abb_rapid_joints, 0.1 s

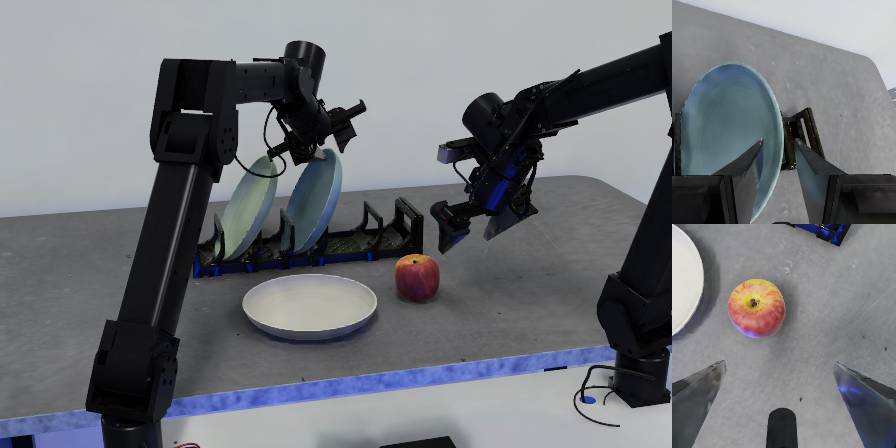R joints 21 73 50 -38 -1 -3, 291 -188 110, 44 20 -88, 40 -91 -1, 90. L joints -31 128 121 -31 3 -32, 526 -38 192, 63 -46 -63, -19 -87 46, 26. Camera -813 271 558, 92 -22 -34, -23 -97 0
T_ROB_R: MoveAbsJ [20.7,73.1,50.5,-37.5,-1.3,-2.5], vmax, fine, tool0;
T_ROB_R: g_MoveTo 90.0;
T_ROB_L: MoveAbsJ [-31.4,128.0,120.7,-30.9,2.6,-32.0], vmax, fine, tool0;
T_ROB_L: g_MoveTo 26.2;

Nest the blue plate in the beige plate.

T_ROB_R: g_MoveTo 90.2;
T_ROB_L: MoveAbsJ [-31.6,130.3,123.3,-30.5,2.2,-32.2], vmax, fine, tool0;
T_ROB_L: g_MoveTo 25.4;
